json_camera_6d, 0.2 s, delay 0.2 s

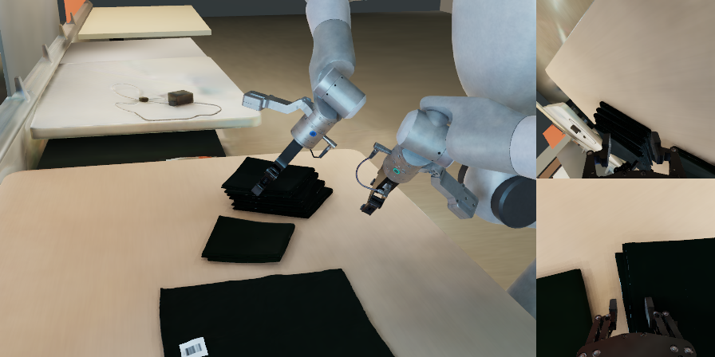R -12 12 1221, -58 66 48, 32 -36 88, 35. L 198 31 1120, -17 36 92, -41 82 -39, 50. Camera 545, 0 -92 -38
{"right": {"position": [-0.012, 0.012, 1.221], "rotation": [-0.752, -0.659, 0.000, 0.318, -0.362, 0.876], "gripper": 0.035}, "left": {"position": [0.198, 0.031, 1.120], "rotation": [0.897, 0.443, -0.006, -0.409, 0.823, -0.394], "gripper": 0.050}}

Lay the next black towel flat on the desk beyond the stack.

{"right": {"position": [-0.013, 0.022, 1.225], "rotation": [-0.751, -0.661, -0.001, 0.319, -0.364, 0.875], "gripper": 0.000}, "left": {"position": [0.198, 0.031, 1.120], "rotation": [0.897, 0.442, -0.006, -0.408, 0.823, -0.394], "gripper": 0.050}}
